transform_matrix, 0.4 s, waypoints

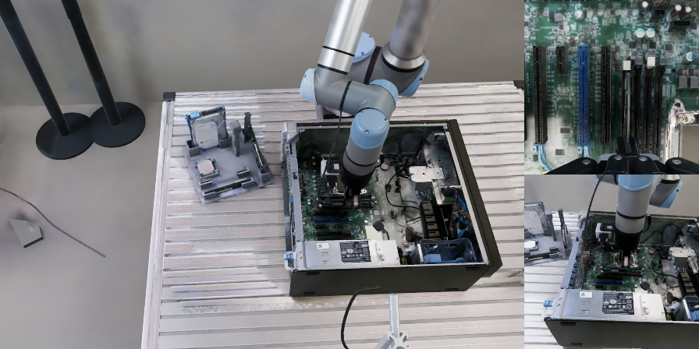R 398 -50 60, 1 0 -100, -100 4 -1, 2. Camera 1026 -316 1158, -55 3 -83, 6 100 0
matrix: -0.037 -0.999 0.006 0.398 -0.999 0.037 0.000 -0.050 0.000 -0.006 -1.000 0.060; gripper: 0.002

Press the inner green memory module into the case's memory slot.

matrix: -0.038 -0.999 0.003 0.397 -0.999 0.038 0.002 -0.049 -0.002 -0.003 -1.000 0.055; gripper: 0.000
